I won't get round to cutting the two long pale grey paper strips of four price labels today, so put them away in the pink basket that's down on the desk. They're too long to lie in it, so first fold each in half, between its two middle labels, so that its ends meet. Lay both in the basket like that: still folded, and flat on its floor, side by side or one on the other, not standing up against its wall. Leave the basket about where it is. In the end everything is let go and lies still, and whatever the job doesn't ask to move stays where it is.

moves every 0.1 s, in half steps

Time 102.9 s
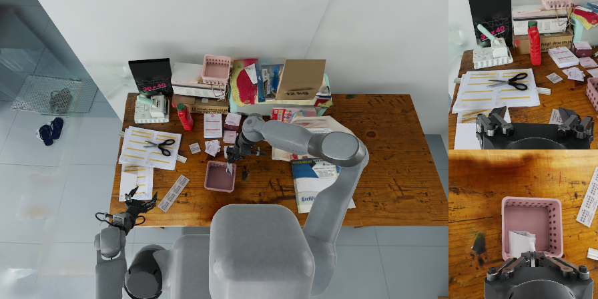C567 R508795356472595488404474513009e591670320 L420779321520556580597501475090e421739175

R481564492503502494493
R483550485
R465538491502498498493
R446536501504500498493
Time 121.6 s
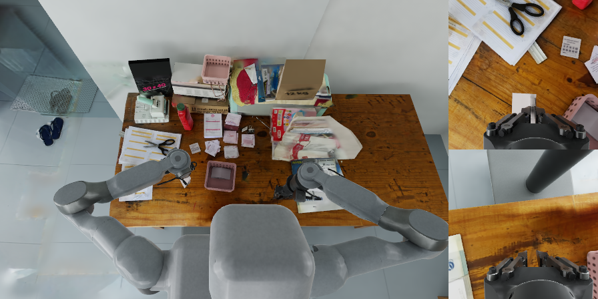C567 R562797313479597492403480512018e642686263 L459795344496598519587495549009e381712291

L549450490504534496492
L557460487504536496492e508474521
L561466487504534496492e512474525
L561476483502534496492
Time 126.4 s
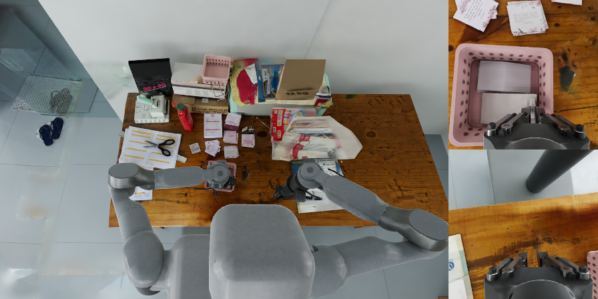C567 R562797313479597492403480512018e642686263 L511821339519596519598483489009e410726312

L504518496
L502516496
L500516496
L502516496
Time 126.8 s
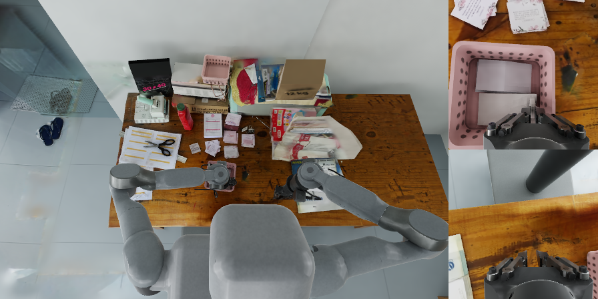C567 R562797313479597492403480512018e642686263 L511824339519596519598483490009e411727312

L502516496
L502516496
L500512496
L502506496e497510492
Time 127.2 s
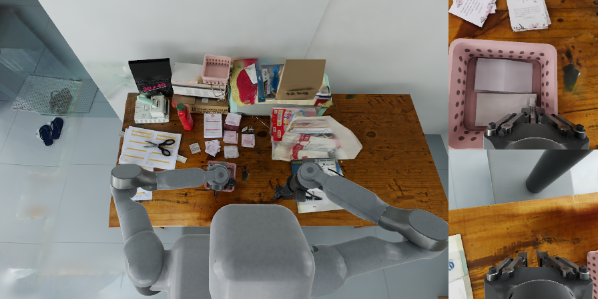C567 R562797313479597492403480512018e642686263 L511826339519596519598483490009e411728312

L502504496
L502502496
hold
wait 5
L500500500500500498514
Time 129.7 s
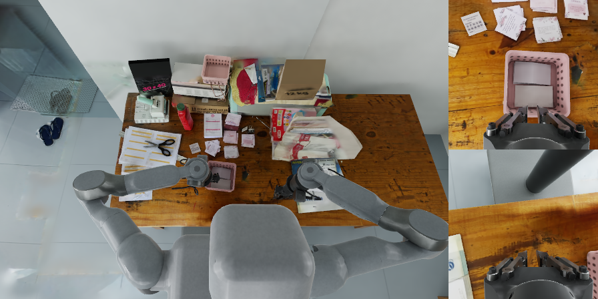C567 R562797313479597492403480512018e642686263 L490797335519596519598482490018e389715300

L438496479
L463498485
L471498487
L469498487
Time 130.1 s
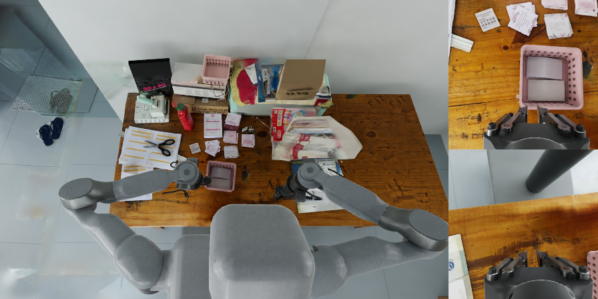C567 R562797313479597492403480512018e642686263 L482797332519596519598482490018e382712293

L467500489
L475500490
L479500492
L483500493
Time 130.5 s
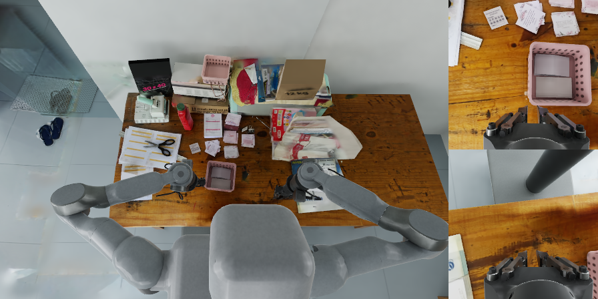C567 R562797313479597492403480512018e642686263 L477797331519596519598482490018e379711288

L485500493
L487500493
L487502493
L488502495e491484493
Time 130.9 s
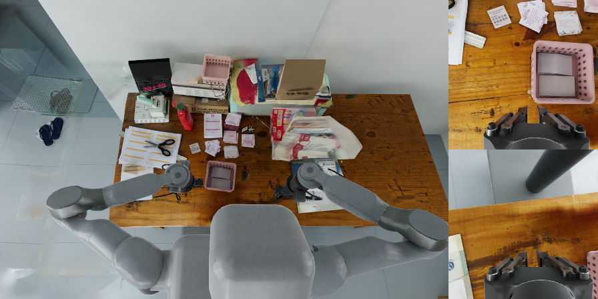C567 R562797313479597492403480512018e642686263 L475797330519596519598482489018e377710286

L488502495e493482495
L492498499
hold
hold
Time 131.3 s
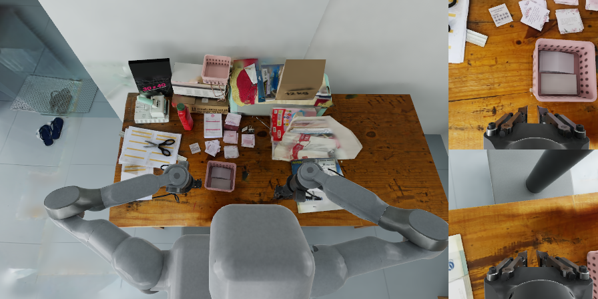C567 R562797313479597492403480512018e642686263 L474797329519596518598482489018e376708285

hold
hold
hold
hold
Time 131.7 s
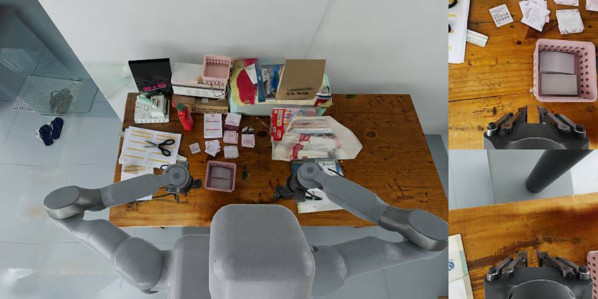C567 R562797313479597492403480512018e642686263 L473797329519596519598483489018e376708285

hold
hold
hold
hold
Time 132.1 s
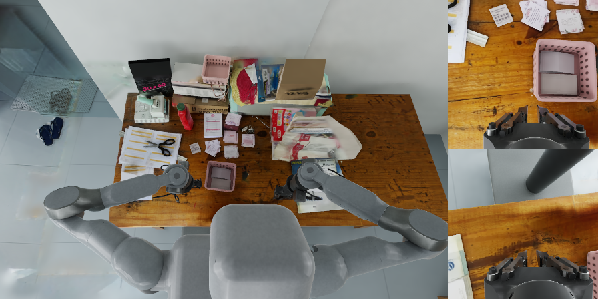C567 R562797313479597492403480512018e642686263 L473797329519596519598483489018e376708285

hold
hold
hold
hold
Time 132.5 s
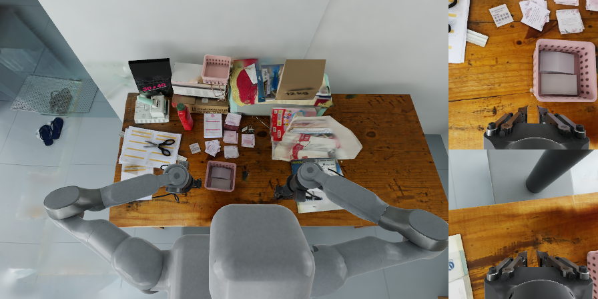C567 R562797313479597492403480512018e642686263 L473797329519596519598483489018e376708285

done
